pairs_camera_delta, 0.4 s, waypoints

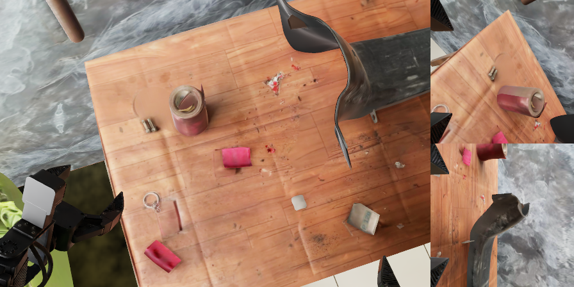R 325 163 772, -27 -81 52, 96 -28 7, 103. L -216 67 849, 31 -44 84, 89 44 -10, 103. Camera 944, 0 -29 -96

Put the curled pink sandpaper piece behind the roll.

L: position x=+69 y=+153 z=-8 rotation rx=-11.6 ry=-1.7 rz=+13.5
